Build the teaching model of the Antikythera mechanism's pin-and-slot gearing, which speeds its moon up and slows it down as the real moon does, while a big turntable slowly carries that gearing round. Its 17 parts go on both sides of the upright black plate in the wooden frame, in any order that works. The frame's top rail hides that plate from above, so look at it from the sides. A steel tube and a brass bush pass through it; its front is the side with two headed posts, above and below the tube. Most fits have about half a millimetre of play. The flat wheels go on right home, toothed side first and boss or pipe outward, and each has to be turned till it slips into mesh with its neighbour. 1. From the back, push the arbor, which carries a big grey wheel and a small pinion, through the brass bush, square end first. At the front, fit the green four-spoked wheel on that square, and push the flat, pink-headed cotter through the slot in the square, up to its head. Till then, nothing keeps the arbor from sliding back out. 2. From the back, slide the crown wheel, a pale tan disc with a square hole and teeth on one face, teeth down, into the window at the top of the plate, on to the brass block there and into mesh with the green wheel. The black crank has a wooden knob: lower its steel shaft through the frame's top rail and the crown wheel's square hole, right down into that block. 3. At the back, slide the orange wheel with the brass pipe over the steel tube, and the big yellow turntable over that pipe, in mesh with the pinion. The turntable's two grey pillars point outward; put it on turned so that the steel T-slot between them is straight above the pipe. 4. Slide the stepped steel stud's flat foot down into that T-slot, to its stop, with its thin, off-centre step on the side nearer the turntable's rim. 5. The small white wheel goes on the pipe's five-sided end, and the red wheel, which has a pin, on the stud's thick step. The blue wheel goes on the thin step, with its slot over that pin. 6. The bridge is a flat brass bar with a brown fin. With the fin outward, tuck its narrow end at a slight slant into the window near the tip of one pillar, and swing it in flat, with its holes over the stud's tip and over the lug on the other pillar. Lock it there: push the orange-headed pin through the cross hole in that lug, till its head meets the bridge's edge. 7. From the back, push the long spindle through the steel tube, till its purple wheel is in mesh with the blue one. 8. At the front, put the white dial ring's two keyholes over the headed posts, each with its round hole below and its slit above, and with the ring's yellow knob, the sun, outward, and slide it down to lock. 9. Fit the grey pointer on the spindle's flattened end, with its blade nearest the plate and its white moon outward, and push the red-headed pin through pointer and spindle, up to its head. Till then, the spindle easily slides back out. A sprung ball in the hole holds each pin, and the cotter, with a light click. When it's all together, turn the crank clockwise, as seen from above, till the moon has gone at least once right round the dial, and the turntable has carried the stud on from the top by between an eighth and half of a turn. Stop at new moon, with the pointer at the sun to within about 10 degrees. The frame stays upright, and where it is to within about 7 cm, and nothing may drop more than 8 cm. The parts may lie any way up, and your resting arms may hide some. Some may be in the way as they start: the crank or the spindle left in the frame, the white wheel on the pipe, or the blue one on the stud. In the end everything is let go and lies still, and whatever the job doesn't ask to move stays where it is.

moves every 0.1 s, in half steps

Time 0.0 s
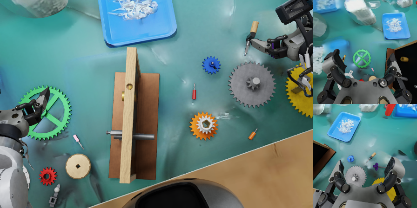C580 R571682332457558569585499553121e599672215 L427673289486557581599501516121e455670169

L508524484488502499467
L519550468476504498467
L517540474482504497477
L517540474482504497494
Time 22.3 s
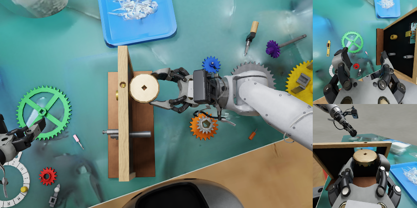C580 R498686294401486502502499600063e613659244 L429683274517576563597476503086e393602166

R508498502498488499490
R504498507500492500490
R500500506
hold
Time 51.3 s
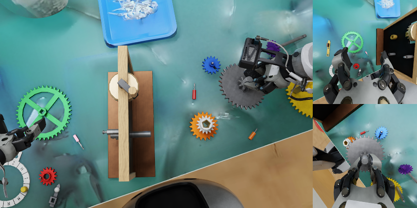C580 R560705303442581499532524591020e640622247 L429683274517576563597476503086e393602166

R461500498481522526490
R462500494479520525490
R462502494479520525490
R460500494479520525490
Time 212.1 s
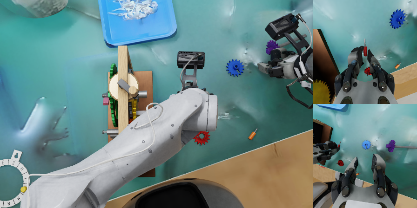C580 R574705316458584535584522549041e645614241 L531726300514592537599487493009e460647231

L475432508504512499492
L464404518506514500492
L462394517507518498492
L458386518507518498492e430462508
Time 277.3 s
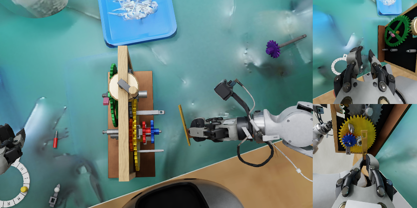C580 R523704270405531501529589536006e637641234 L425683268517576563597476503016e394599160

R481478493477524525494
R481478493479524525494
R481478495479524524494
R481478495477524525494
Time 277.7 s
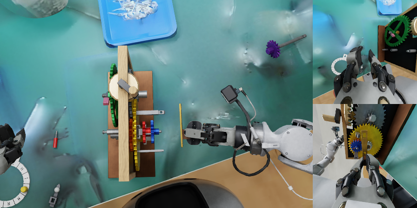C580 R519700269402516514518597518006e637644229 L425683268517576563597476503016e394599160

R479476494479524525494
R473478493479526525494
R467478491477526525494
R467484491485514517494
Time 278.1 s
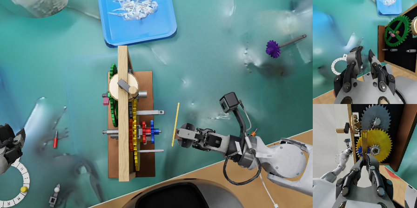C580 R514696269405503530504600502006e634649224 L425683268517576563597476503016e394599160

R473490493494504509494
R480494499e487518486
R483496502e489514487
R487496503
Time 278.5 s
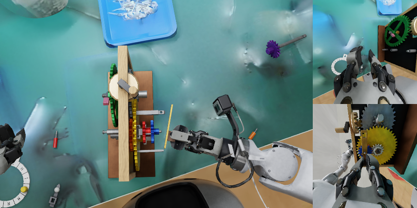C580 R511695268405502530502600500006e632652221 L425683268517576563597476503016e394599160

R487496503499502502494
R485496502
R487498501
R494498500
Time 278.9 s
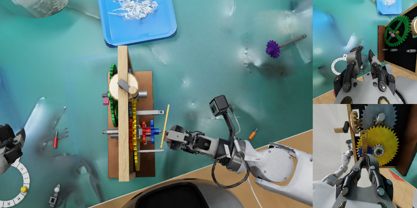C580 R509695268405501531501600500006e630654221 L425683268517576563597476503016e394599160

R498498501
R498498501
R498498501
R498498501
R499498502
R499498502
R499498502
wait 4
R499498498
R497498495
R498498491
R499500489
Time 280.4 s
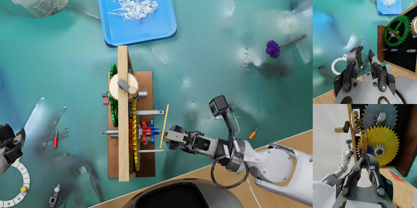C580 R508695267405501531501600500006e630654221 L425683268517576563597476503016e394599160

R501500488
R501500488
R501500490
R500500492
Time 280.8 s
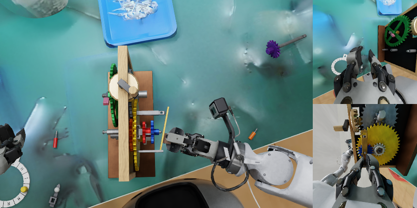C580 R508695266405501532501600500006e630653220 L425683268517576563597476503016e394599160

R500500494
R499500496
R499500496
R499500496
R499498496
R499498496
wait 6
R499500498500496500494
R497500497500492500494
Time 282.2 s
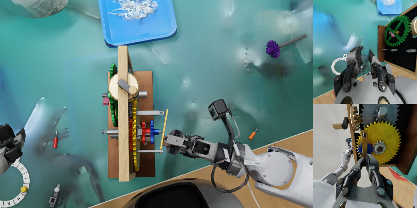C580 R508695265404501529501600499006e630653220 L425683268517576563597476503016e394599160

R498500501502488501494
R497500505502488499494
R497500505501486498494
R495500503500484500494
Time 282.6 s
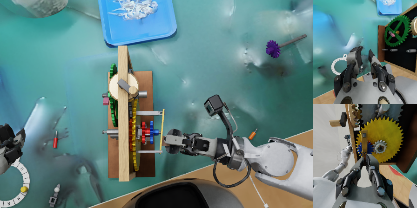C580 R507695265402501520501600500006e630653224 L425683268517576563597476503016e394599160

R495500505500484500494
R495500505500484500494
R497500505502490501494
R497500505
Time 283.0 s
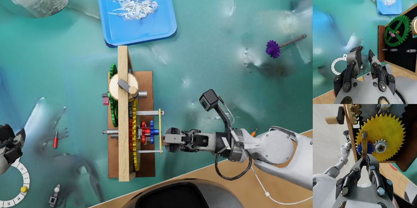C580 R507695265401501511501600500006e629654227 L425683268517576563597476503016e394599160

hold
hold
hold
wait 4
R500500500500500500514
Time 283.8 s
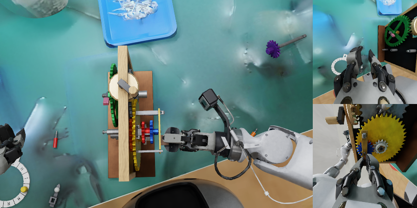C580 R506695265401501511501600500007e629654227 L425683268517576563597476503016e394599160

R500500500500500500510
R500500500500500500507
hold
R527500499
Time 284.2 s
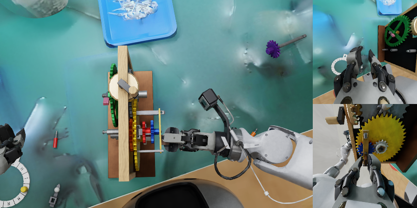C580 R507694265401500511500600501015e630653227 L425683268517576563597476503016e394599160

R554500498
R571518506493510486500
R571532512486518474500
R545522503491510481500
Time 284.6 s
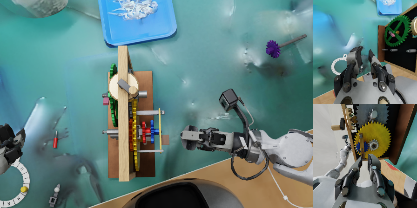C580 R518698267402510518509599495015e637645227 L425683268517576563597476503016e394599160

R536522503491510481500
R540530515486518474500
R544534514485520469508
R542534513485520469508
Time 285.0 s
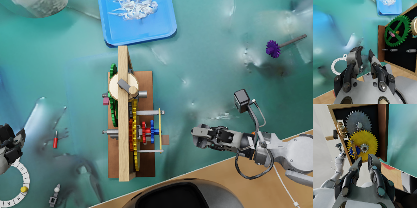C580 R526704270409530529526595484020e641638227 L425683268517576563597476503016e394599160

R540532513483520471505
R538532512483520471500
R538530512485518469500
R537528510486518467500
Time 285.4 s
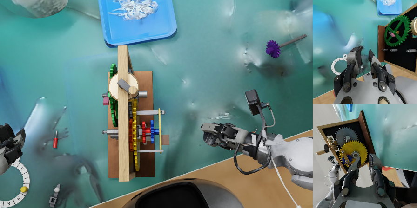C580 R534711273423553536543584468023e643632228 L425683268517576563597476503016e394599160

R539526510486516467500e505488497
R538524506488514468500
R542522505488514468500
R541520500488514468500
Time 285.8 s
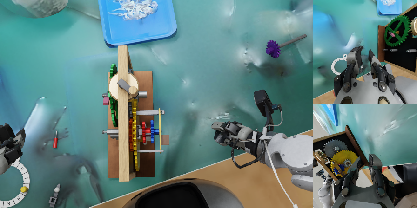C580 R543717274443573537558568455023e644631228 L425683268517576563597476503016e394599160

R543518503489510464500
R541514500489508464500
R539508500492508467500
R540508496493506465500
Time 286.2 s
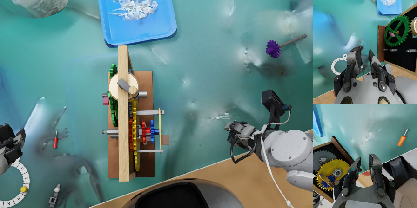C580 R554721273468589534571546446023e643634228 L425683268517576563597476503016e394599160

R542508490491502464500
R540504490491500464500
R544504491491500464500
R540506490492502467500e483504549
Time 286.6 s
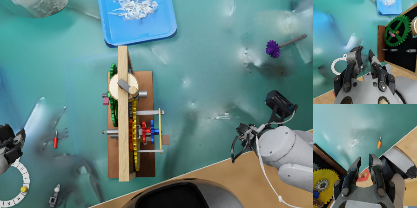C580 R563723270494596527579521443023e639639230 L425683268517576563597476503016e394599160

R540510490492500467500
R540510498496498470500
R530508504498498477500
R518506501497498487500
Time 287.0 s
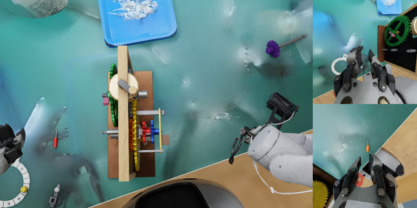C580 R570725268511597523582504443023e637638240 L425683268517576563597476503016e394599160

R508510502498498493500
R508514502e492494523
R506516500499500496500e492492523
R508512502
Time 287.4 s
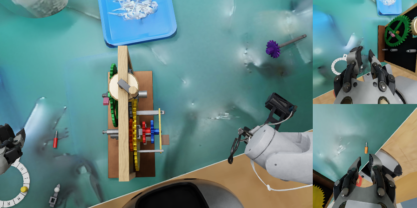C580 R571727268514596522582501443023e635637244 L425683268517576563597476503016e394599160

R505512503
R504514501499500498500
R506514500e491496518
R502508499e492490523
